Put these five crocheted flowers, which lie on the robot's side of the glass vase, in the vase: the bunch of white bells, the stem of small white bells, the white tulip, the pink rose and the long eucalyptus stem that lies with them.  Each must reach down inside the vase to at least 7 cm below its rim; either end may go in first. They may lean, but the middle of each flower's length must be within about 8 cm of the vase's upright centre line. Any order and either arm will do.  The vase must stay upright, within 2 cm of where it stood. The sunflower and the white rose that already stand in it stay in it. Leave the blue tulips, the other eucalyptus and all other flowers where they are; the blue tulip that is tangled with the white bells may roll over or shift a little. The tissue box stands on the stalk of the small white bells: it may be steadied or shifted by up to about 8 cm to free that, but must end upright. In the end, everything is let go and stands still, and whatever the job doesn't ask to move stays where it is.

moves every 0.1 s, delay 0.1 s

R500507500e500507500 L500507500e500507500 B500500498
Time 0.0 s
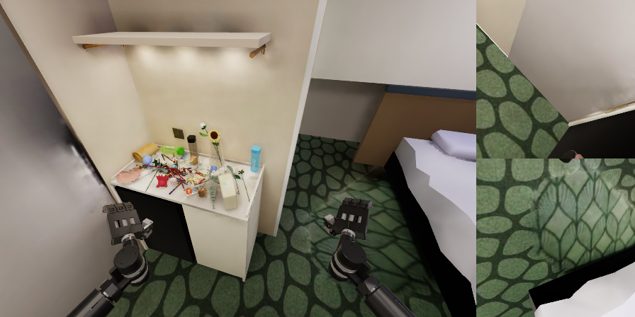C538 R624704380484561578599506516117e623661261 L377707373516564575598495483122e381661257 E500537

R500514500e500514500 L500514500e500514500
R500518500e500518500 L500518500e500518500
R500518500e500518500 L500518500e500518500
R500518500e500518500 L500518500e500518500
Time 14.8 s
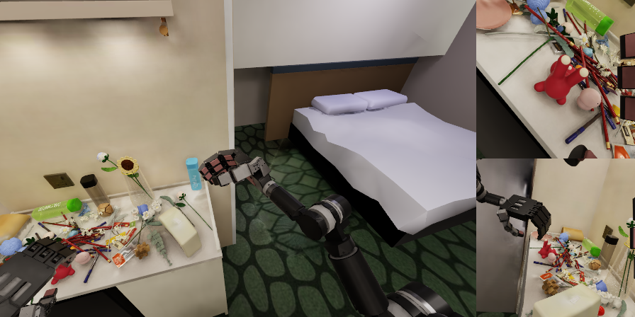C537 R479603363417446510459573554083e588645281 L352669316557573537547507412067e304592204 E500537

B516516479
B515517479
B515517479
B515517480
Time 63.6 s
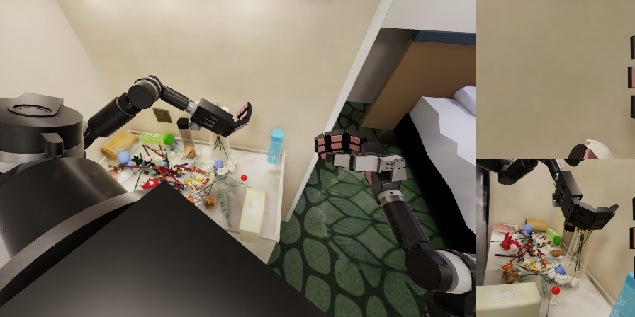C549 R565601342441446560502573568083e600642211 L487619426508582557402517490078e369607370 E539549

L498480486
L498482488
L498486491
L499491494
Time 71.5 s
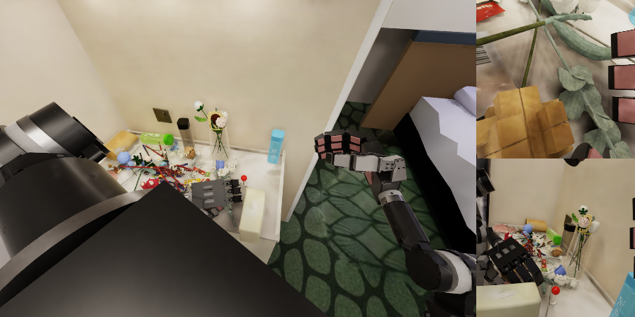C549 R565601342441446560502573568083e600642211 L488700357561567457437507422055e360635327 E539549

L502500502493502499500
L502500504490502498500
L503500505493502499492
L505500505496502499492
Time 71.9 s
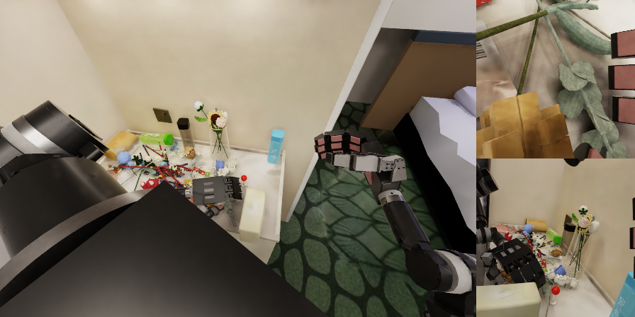C549 R565601342441446560502573568083e600642211 L489700358560560447435499424046e362634332 E539549

L507500504498503499494
L507500504500503500492
L505499503501503500494
L504498501500503500493
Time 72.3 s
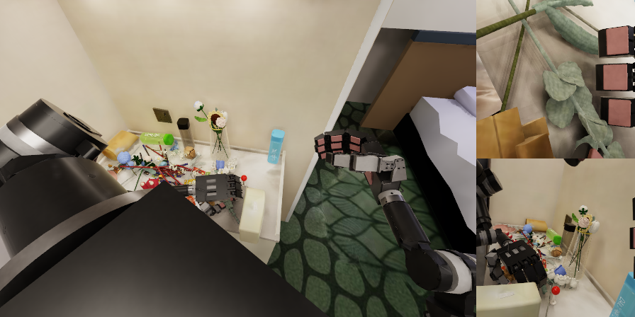C549 R565601342441446560502573568083e600642211 L492700359558559444432498427032e364634336 E539549

L503498500500502500494e502502499
L502498500500502500493e501502498
L501499499
L501498500
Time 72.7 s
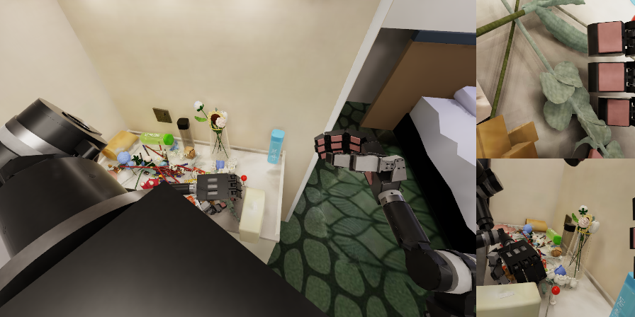C549 R565601342441446560502573568083e600642211 L493699359557558442430498429025e365635337 E539549

hold
hold
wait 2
L500499500498501500500
L500497499496501500500
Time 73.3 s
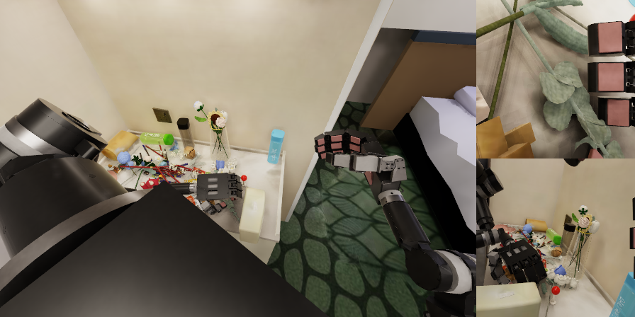C549 R565601342441446560502573568083e600642211 L493698359556557440429497430025e365634338 E539549

L499494499493502499500
L499491499490502498500
L499489499489502499500
L499489496487503499500
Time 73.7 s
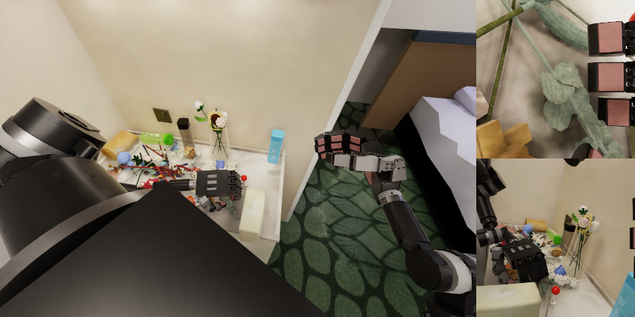C549 R565601342441446560502573568083e600642211 L493695358555547431427488433025e365632341 E539549

L499487494487505499500e501496507
L500486493488506500500e501497506
L500485493489505500500
L500484492489505500500
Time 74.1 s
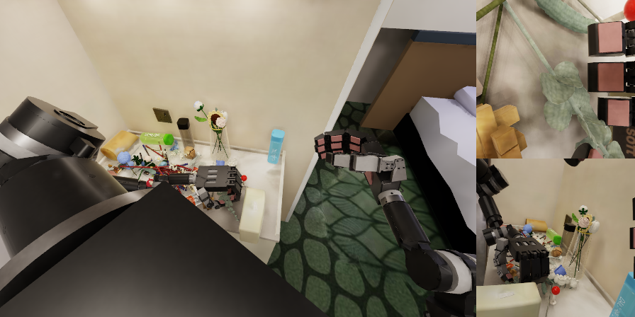C549 R565601342441446560502573568083e600642211 L492689354550531419422475443025e365630345 E539549

L501483493489504499500
L501481495488503499500e502499504
L501480496488503499500
L501480498489503499500
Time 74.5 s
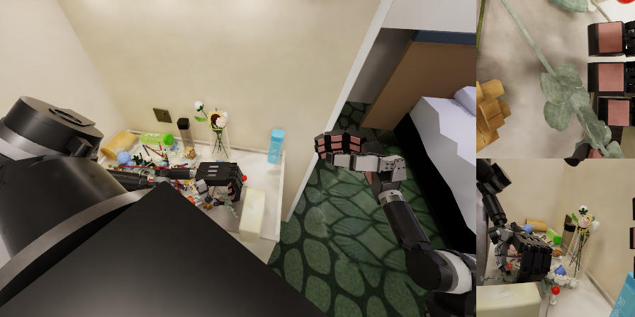C549 R565601342441446560502573568083e600642211 L493680351545514412418466453025e365628349 E539549

L501480498489503499500
L502480498490502499500e501500501
L503481495491502499500e500502497
L503482494493501499500
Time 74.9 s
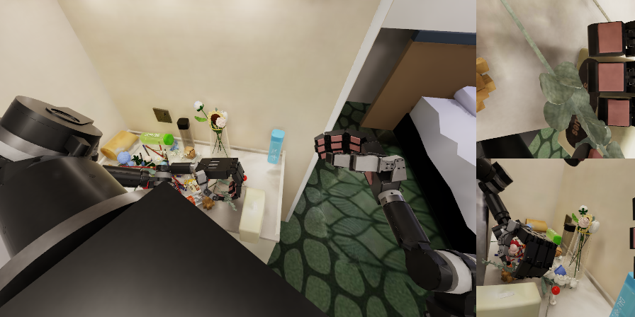C549 R565601342441446560502573568083e600642211 L493672350542498409416461462025e366627351 E539549

L503482494494501500500
L503484494495502500500
L503488496497501499500
L501493498498500499500
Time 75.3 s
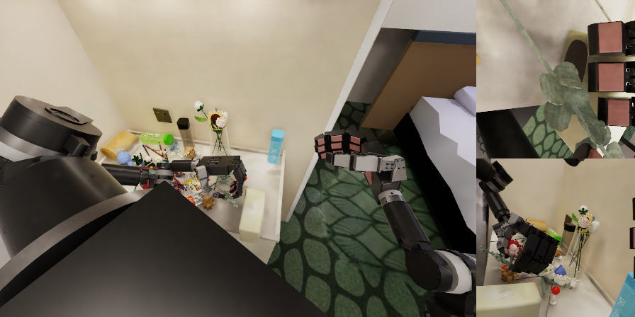C549 R565601342441446560502573568083e600642211 L495665347540491409415459467025e365627351 E539549

L500497499
hold
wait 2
L500495500
L500490500
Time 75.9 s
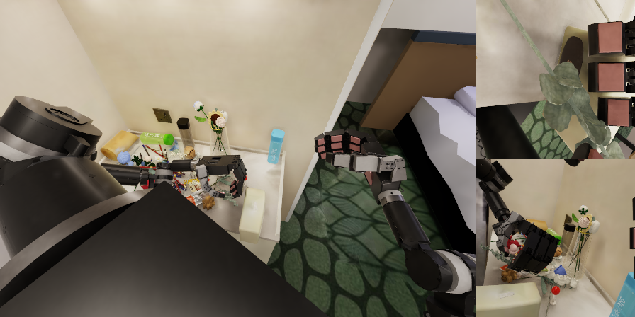C549 R565601342441446560502573568083e600642211 L495663347540490409415458467025e365626351 E539549

L501483503501498499500
L501477506501495498500
L501470511501491496500
L501465516502488495500
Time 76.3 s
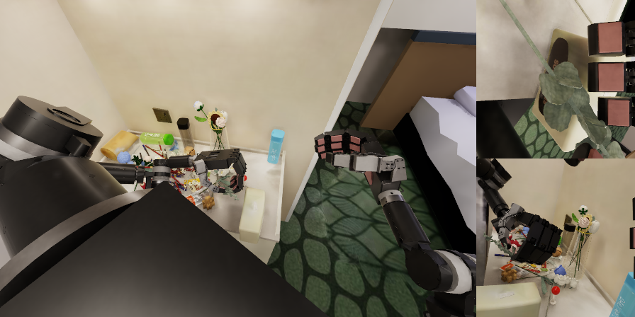C549 R565601342441446560502573568083e600642211 L496653350547490412417462460025e361625347 E539549

L501463520502484493500
L502463523503480492500
L502463525503478491500
L501463526502478490500e505522450
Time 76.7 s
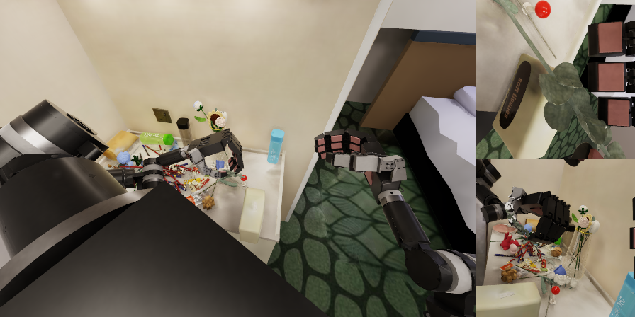C549 R565601342441446560502573568083e600642211 L497637361569489429429475434025e358630332 E539549

L502464526502478490500e516527447
L503463526502479490500
L503463527503478490500
L503464527503478490500
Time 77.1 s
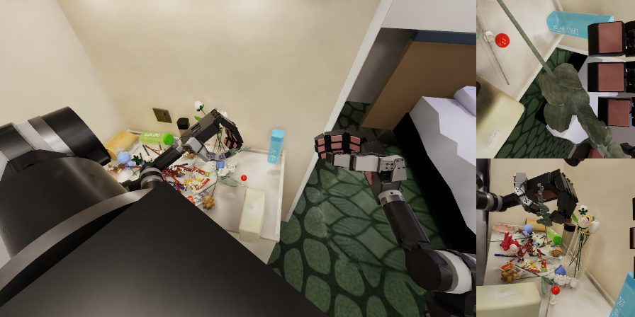C549 R565601342441446560502573568083e600642211 L498621373587481455452489413025e371642308 E539549

L503463527503478489500
L503462528503478489500
L504462528503478489500
L504463527503478490500
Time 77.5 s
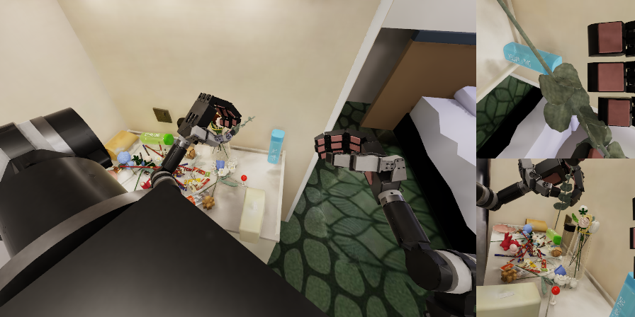C549 R565601342441446560502573568083e600642211 L499605386594469485484499401025e400651289 E539549

L504463528503478490500
L504462528504478489500
L505464527504479490500
L505467527504479490500
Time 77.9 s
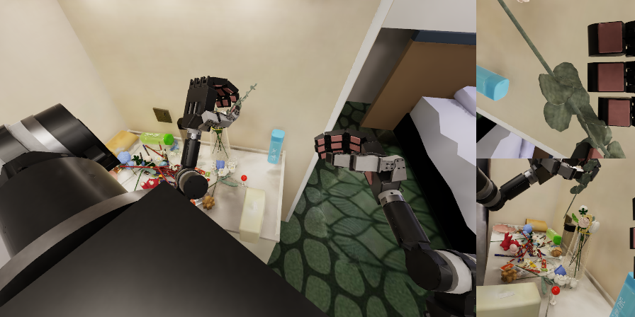C549 R565601342441446560502573568083e600642211 L500589399588456515520505402025e431650284 E539549

L503472528505479490500e542495528
L503476529506478490500e534497542
L503480528507480490500
L502484529507479491500
